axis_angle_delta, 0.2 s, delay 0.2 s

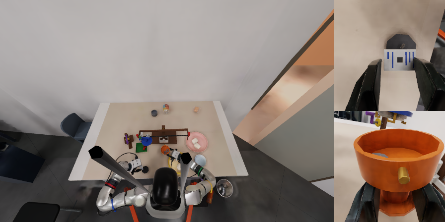R 304 18 114, 43 90 -8, 88 -40 26, 32. L 182 203 77, 22 -54 -81, -93 -37 -1, 35. Camera -71 -6 1077, 63 2 -78, 3 -100 0

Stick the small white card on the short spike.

right position: 0.0 0.0 0.0; rotation: 0.06 0.73 -0.68 0.1; gripper: 0.0
left position: 0.0 -1.4 -0.7; rotation: 0.04 -0.02 -1.00 0.5; gripper: 0.0
